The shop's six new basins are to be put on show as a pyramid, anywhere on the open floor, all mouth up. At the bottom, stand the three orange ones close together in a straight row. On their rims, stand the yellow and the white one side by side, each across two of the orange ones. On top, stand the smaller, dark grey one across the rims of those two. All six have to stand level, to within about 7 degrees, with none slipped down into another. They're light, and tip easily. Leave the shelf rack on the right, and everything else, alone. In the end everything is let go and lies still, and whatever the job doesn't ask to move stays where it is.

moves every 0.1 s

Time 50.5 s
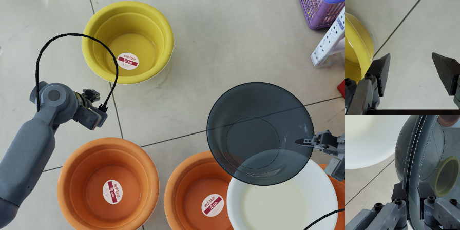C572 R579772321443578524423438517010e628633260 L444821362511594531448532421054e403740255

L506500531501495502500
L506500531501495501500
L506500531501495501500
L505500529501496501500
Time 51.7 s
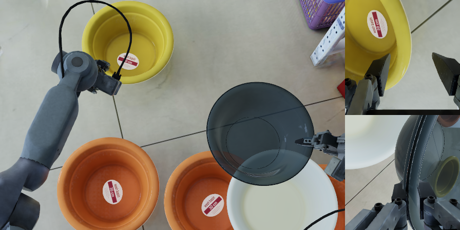C572 R579772321443578524423438517010e628633260 L449822384505594534455533417054e418739273

L501499508500498500500
L501499508
L501499507
L499499504
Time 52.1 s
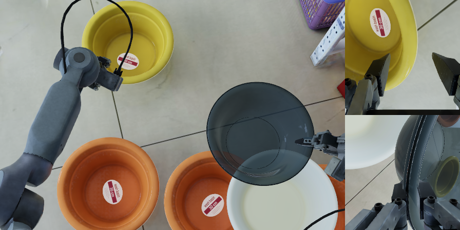C572 R579772321443578524423438517010e628633260 L450822387504594534457533416054e421739276

hold
hold
hold
L500510505
L500521510501500500500
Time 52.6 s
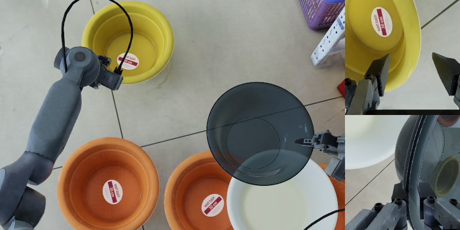C572 R579772321443578524423438517010e628633260 L450824389505593535457534416054e422738277

L500528509
L498527507
L498520506
L497515504500499501494
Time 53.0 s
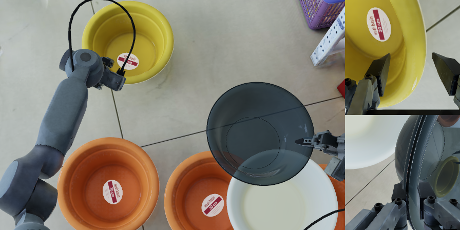C572 R579772321443578524423438517010e628633260 L451833392505593535457534416054e427738280

L498513504500499501494
L499512503500500500495
L499509503
L498507502
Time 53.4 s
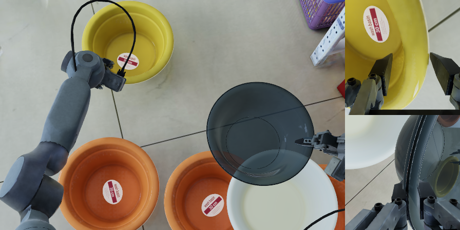C572 R579772321443578524423438517010e628633260 L450838393504593536457534416048e431737283

L500506502499500501495
L500506502500500500495
L499507503e503494507
L498506501e502494507
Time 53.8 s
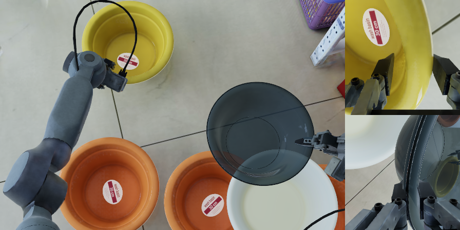C572 R579772321443578524423438517010e628633260 L451840394505593536457534417043e433736284

L496502501499500501460
L499500501500499501460
L501500501500499500468
L501500500500500500478
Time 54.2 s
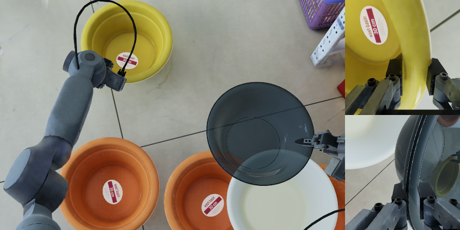C572 R579772321443578524423438517010e628633260 L450840394503593536457534416022e433735286

L501500499500500500478
L501500499500500500478
hold
hold
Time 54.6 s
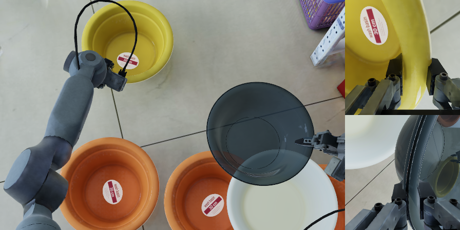C572 R579772321443578524423438517010e628633260 L451840394504593536457534416022e432735285

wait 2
L500485494500501500490
L500470488500503500490
L502459480501507499490
L507456471502510499490
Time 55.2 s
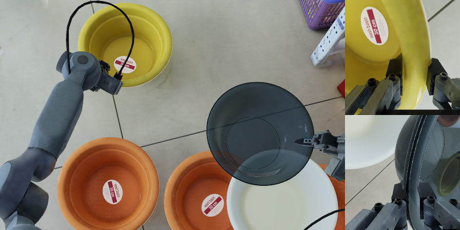C572 R579772321443578524423438517010e628633260 L449830386505594534452532418022e421737277

L508458464502513499490
L507460461502514499490
L506460461502515499490
L505459461501516499490
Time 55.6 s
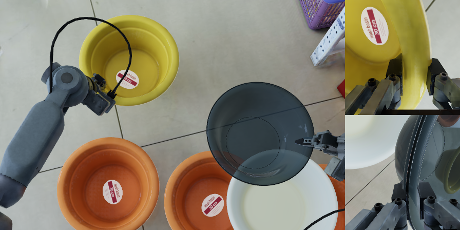C572 R579772321443578524423438517010e628633260 L450815369512594532437532429022e404736264

L505466466501514499490
L505474470502512499490
L504482470501511499490
L503486471501511500490
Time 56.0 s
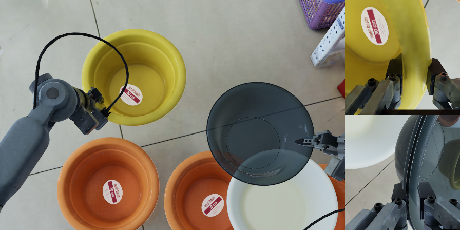C572 R579772321443578524423438517010e628633260 L451807356518594530426533441022e393732255

L504489472501511500490
L505491471501511500490
L505495470500511500490
L506497469500511499490
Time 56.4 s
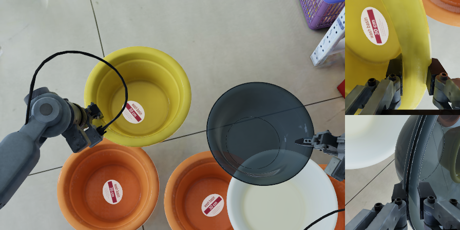C572 R579772321443578524423438517010e628633260 L452804344522594528418533453022e387728248

L506498469500511499490
L506499469500511500490
L507499469501511500490
L507499469501511500490
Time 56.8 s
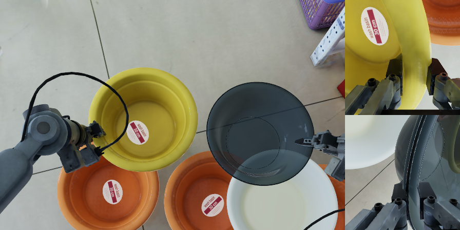C572 R579772321443578524423438517010e628633260 L454804331526594524412533467022e381723241

L507499468500510500490e486482489
L508499469500510499490e487481491
L508499469500510500490
L508499470500509500490
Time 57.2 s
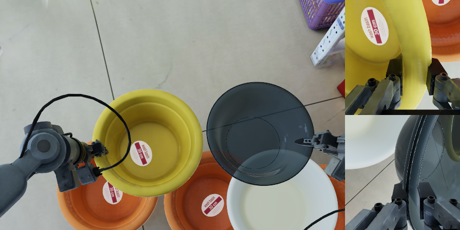C572 R579772321443578524423438517010e628633260 L456804319529594520408533479022e377717237

L510499468500509499490
L508499469500509500490
L506499481500505500490
L506499484500504499490e494488499
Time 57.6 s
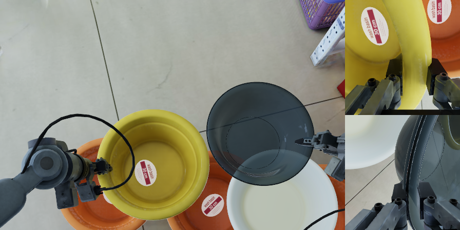C572 R579772321443578524423438517010e628633260 L459804308531594517407533488022e374713233

L505499483501504500490e494486498
L504499482501505500490
L506498490500503499490
L503500491
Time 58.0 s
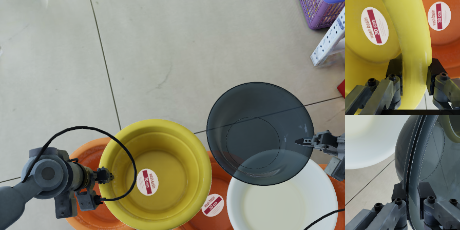C572 R579772321443578524423438517010e628633260 L461804303532593516406534492022e373709232

L503500491500502500490
L504499490
L502499492
L502499493500502500490e497492502
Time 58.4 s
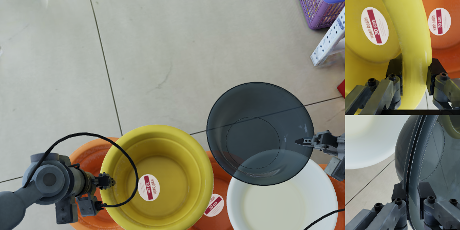C572 R579772321443578524423438517010e628633260 L462804299532594514406533494022e372708231

L503500493e497492503
L503499495
L502498496501501500490
L501498499
